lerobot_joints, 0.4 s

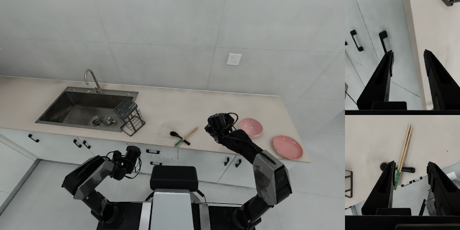R joints 32 99 -86 35 -17 63, 366 -187 238, 71 6 -71, -45 -73 -51, 36. L joints -32 97 -22 -31 29 -94, 310 252 64, 76 11 -64, 64 -26 72, 36. Camera -97 -12 903, 64 4 -76, 4 -100 -2
{"right_j1.pos": 31.7, "right_j2.pos": 99.4, "right_j3.pos": -86.1, "right_j4.pos": 35.0, "right_j5.pos": -17.3, "right_j6.pos": 63.2, "right_grip.pos": 39, "left_j1.pos": -31.7, "left_j2.pos": 97.3, "left_j3.pos": -21.7, "left_j4.pos": -31.1, "left_j5.pos": 29.0, "left_j6.pos": -94.5, "left_grip.pos": 39}

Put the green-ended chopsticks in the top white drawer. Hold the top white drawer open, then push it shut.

{"right_j1.pos": 39.6, "right_j2.pos": 126.5, "right_j3.pos": -108.8, "right_j4.pos": 44.2, "right_j5.pos": -21.9, "right_j6.pos": 78.3, "right_grip.pos": 38, "left_j1.pos": -37.3, "left_j2.pos": 125.8, "left_j3.pos": -30.2, "left_j4.pos": -39.7, "left_j5.pos": 34.0, "left_j6.pos": -113.1, "left_grip.pos": 39}
